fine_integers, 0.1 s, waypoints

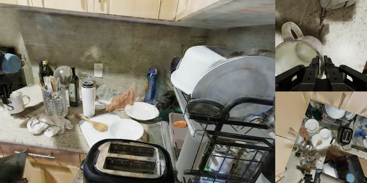R 133 518 110, 3 6 -100, -42 -90 -7, 9. Camera 352 -403 519, 51 77 -39, 85 -51 10
13274,51816,10984,-30016,6692,-219,888

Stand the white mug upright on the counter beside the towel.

13239,51674,8690,-30045,6715,-193,2
